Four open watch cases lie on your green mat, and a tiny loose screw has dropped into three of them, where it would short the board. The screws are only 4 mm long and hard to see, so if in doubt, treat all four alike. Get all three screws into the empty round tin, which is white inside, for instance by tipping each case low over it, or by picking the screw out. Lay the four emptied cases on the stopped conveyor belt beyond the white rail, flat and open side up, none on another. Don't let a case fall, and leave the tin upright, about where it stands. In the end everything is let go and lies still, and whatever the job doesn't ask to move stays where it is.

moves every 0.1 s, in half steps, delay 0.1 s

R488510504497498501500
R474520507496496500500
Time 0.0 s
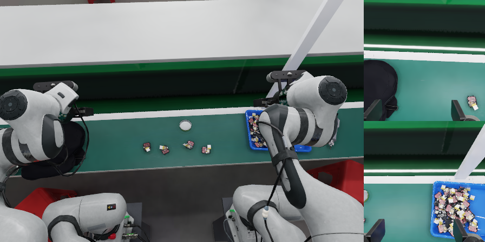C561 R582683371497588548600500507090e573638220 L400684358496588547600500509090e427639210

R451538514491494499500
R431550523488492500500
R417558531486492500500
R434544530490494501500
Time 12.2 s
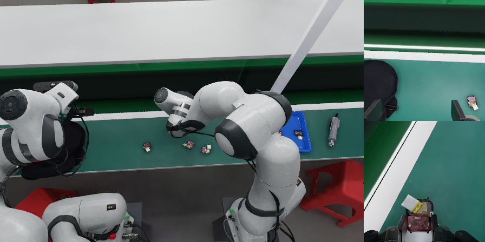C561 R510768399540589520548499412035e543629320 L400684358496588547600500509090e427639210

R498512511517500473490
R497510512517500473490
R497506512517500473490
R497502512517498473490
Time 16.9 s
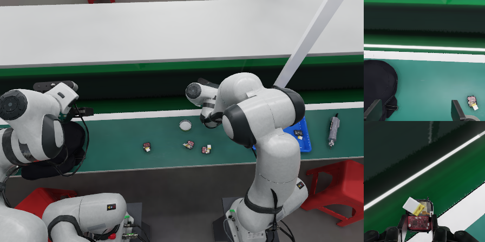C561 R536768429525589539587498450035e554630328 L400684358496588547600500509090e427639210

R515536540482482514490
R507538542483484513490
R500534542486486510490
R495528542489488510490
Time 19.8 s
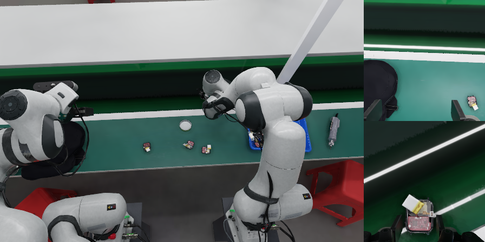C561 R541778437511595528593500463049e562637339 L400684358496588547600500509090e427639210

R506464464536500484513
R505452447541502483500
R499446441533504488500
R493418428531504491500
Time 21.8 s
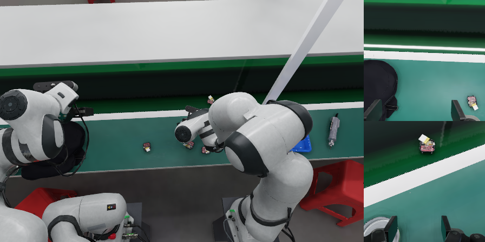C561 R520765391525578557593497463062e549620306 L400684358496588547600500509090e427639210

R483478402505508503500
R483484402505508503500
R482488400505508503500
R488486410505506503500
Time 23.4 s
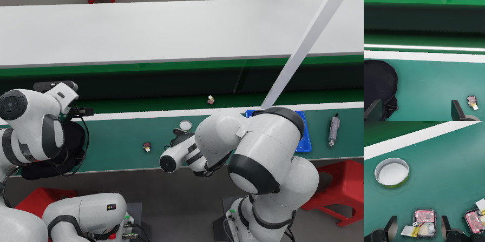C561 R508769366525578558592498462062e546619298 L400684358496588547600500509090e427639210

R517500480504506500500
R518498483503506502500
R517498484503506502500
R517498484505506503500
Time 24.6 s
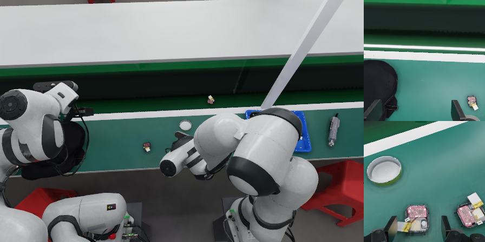C561 R510770364528576559591499459062e545619298 L400684358496588547600500509090e427639210

R498494499
R501496498
hold
hold
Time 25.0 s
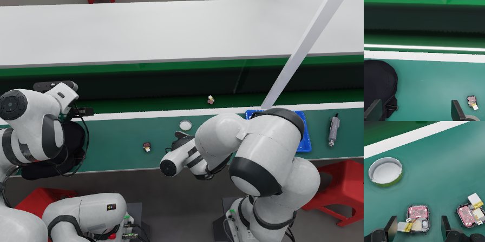C561 R510769364527576559591500459062e546618297 L400684358496588547600500509090e427639210

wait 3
R503518518500496500500
R506534532
R507544542500492500500
R504556543497492501500
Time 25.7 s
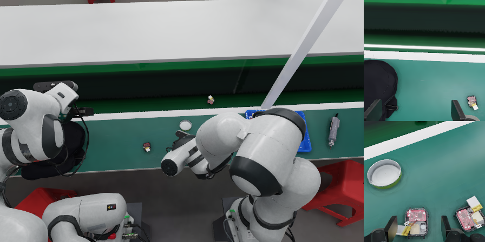C561 R512769366527576560592499460062e546618298 L400684358496588547600500509090e427639210

R498556534
R491550525
R485540521501498503495
R482536517501498503495
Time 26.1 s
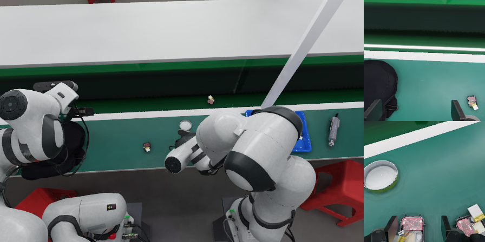C561 R514772368527576559592498461062e545620300 L400684358496588547600500509090e427639210

R483532516500498504489
R482532514500498504494
R488530511499500502488
R497528508498500499494
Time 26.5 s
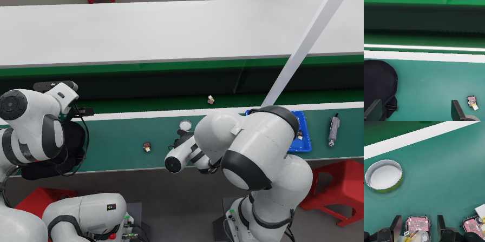C561 R511774370524576560592500462051e542621301 L400684358496588547600500509090e427639210

R501522503498500499490
R501514498
R502502497500500500493
R499494497
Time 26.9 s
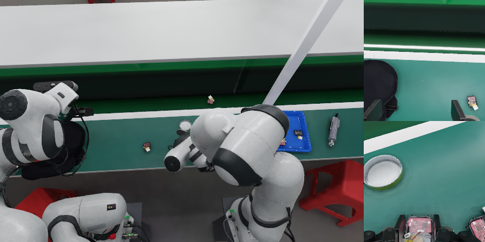C561 R511777370525577559592499462041e539623303 L400684358496588547600500509090e427639210

R502494497500500500493
R502496497
R503494495500500500493
R503494495500500500495
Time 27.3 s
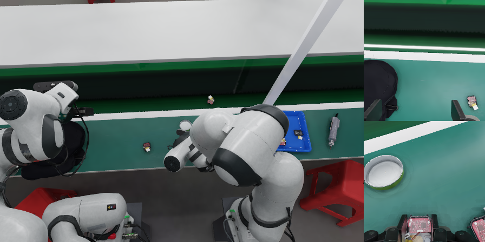C561 R511777371525577559592499462036e539623303 L400684358496588547600500509090e427639210

R503494495500500500491
R503494495500500500491
R503480495500500500484
R503466495500500500484
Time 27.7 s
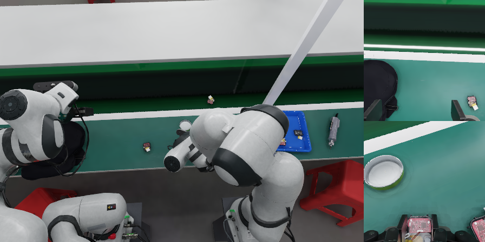C561 R511777371525577559592499462036e539623303 L400684358496588547600500509090e427639210

R502444497500502500484
R503422499500504500490
R500424514501518498490
R499432525499528497490
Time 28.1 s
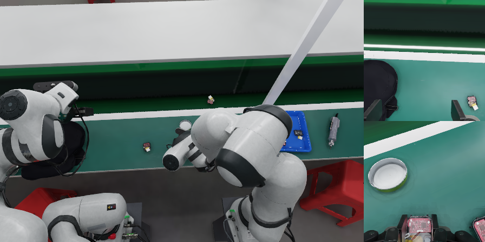C561 R509772372526577559591501459036e541622302 L400684358496588547600500509090e427639210

R494452536499538497490
R485468547499544497490
R480482556499548494490
R477496559497550493490
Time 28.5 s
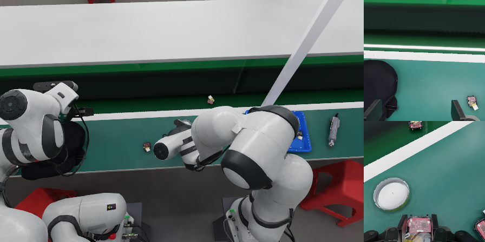C561 R508765377536577552580503440036e542621302 L400684358496588547600500509090e427639210

R474508561495552492490
R473514563495552492490
R471514562493552496490
R470512559491550499490
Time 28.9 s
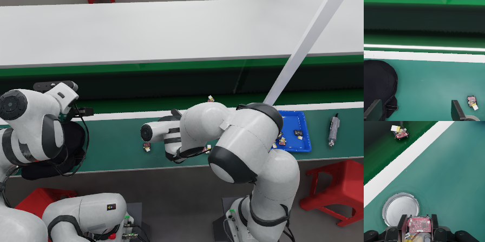C561 R504765386549577540561503421036e535626307 L400684358496588547600500509090e427639210

R478508543490534501490
R481504535487530506490
R483502527484528514490
R488496516485520512490
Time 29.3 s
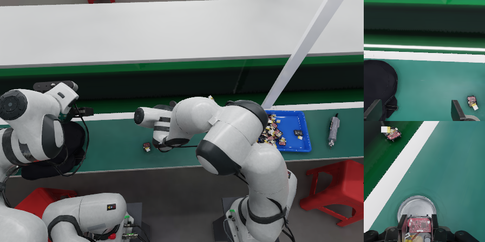C561 R501767393552581528545503411036e531632312 L400684358496588547600500509090e427639210

R491494511484514514490
R493498503483508520490
R492504497482504524490
R493504496482502529490
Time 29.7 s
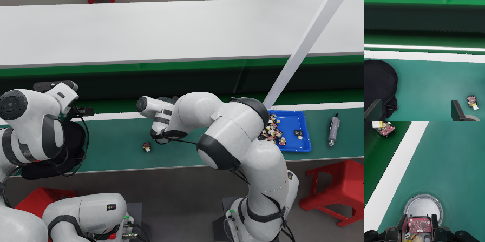C561 R500768396546586521538502408036e533632316 L400684358496588547600500509090e427639210

R496502491481500531490
R501500484481498531490
R504494479483498532490
R504490474483496532490
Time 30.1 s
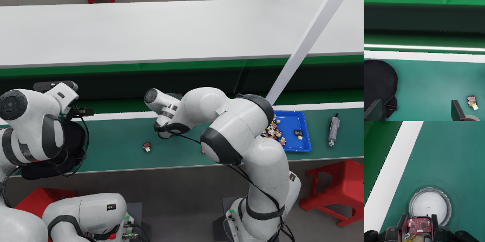C561 R499771398534593515537501407036e536632319 L400684358496588547600500509090e427639210

R505484473483496534490
R504480474483496534490
R506476475484498533490
R505474477484498533490
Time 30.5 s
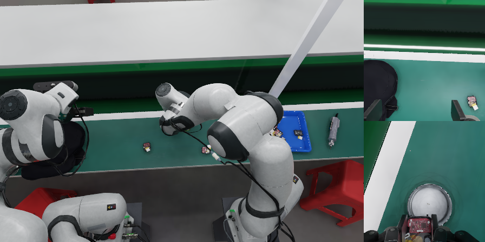C561 R499772397519598508537500407036e541630320 L400684358496588547600500509090e427639210

R505472477486496534490
R504472479487496532490
R507470478486496534490
R504470479486496534490
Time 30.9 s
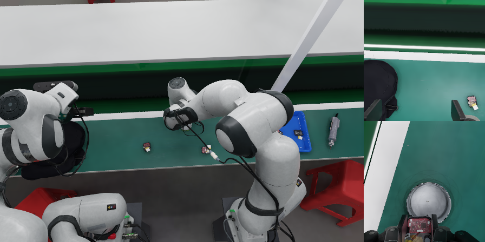C561 R499771397503600500537499407036e547628322 L400684358496588547600500509090e427639210

R503470480486496538490
R504470482486498541490
R506472483488498538490
R507474485491498534490
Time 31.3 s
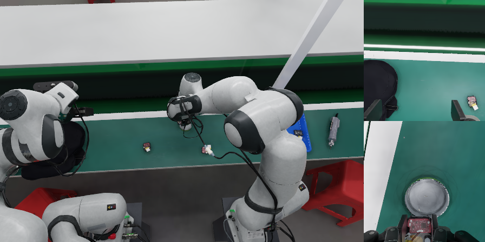C561 R499769396484598492537499407036e553627323 L400684358496588547600500509090e427639210

R503476483493496522490
R501478479496496514490
R496480476497496508490
R493482474499496506490
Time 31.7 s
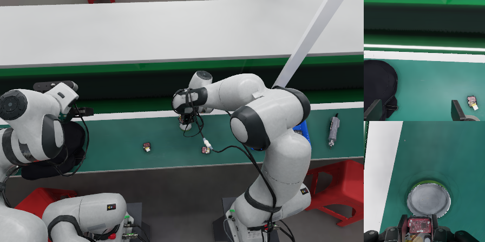C561 R500769397477597491537500407036e556627324 L400684358496588547600500509090e427639210

R494482475499496506490
R498482477500496504490
R503482480
R504484486
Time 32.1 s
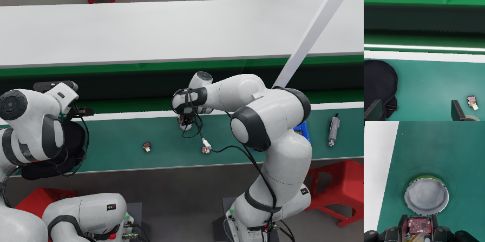C561 R499768395475596490538500408036e556626323 L400684358496588547600500509090e427639210

R502488489
R500494496
hold
R499506502
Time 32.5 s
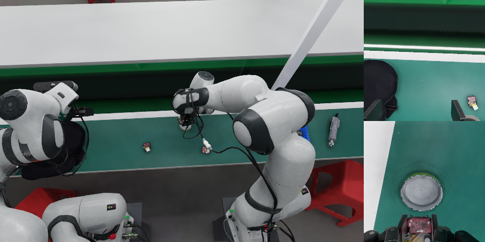C561 R499766394475596490539501408036e557625321 L400684358496588547600500509090e427639210

R498506503
R500506504
R500506504
R500506504
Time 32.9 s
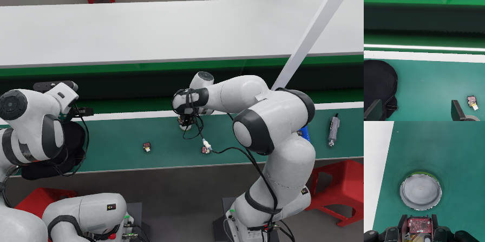C561 R499766394475596490539500408036e557624321 L400684358496588547600500509090e427639210

R499506506
R497506505
R497506505
R497504505
R497504505
R497504505
R497504505
R497504505
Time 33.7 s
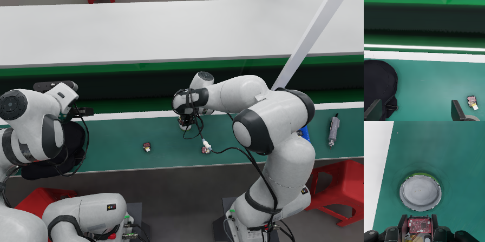C561 R500766393475596490539500408036e556625321 L400684358496588547600500509090e427639210

R497502505
R497500505
R497500505
hold
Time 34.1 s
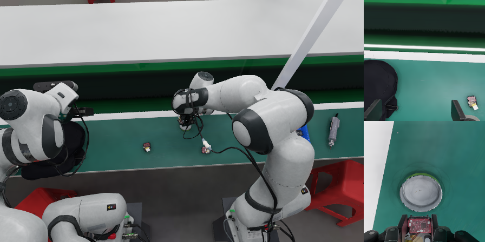C561 R499766394475596490539500408036e556625322 L400684358496588547600500509090e427639210

hold
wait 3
R502492501500496496490
R503482499504494490490
R504476500509484478490
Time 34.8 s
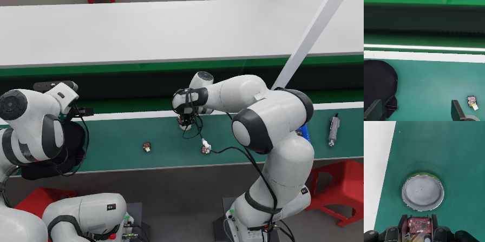C561 R499766395475596490540501408036e556625321 L400684358496588547600500509090e427639210

R508472498513476468490
R514472511517474461490
R520474524521472459490
R535478550523472460490
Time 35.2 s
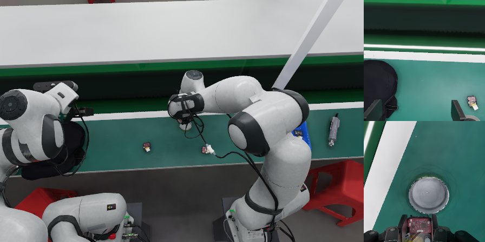C561 R499765397492600497553501415036e553625320 L400684358496588547600500509090e427639210

R547482569524474461490
R541488559518482471490
R540496568518482471490
R542500576522480469490
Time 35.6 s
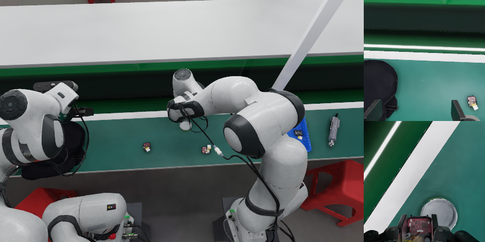C561 R503762406507599508564502423036e550626320 L400684358496588547600500509090e427639210

R532502562517484473490
R531502568521484473490
R534500578525480471490
R528498565521484478490
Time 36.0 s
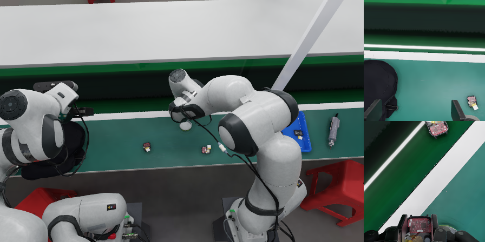C561 R508762416519596520573500431036e547628322 L400684358496588547600500509090e427639210

R528502572525482478490
R529504582528478477490
R526504568525484483490
R524520567525484483490
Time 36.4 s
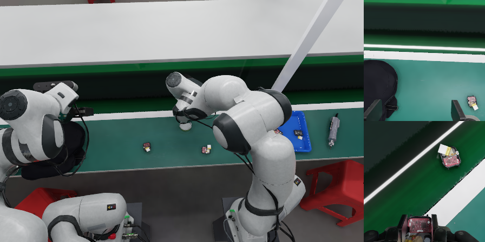C561 R512763426526591533580499440036e544631324 L400684358496588547600500509090e427639210

R523530569528482482490
R522534568527482484490
R517542555525484487490
R514542546521486489490
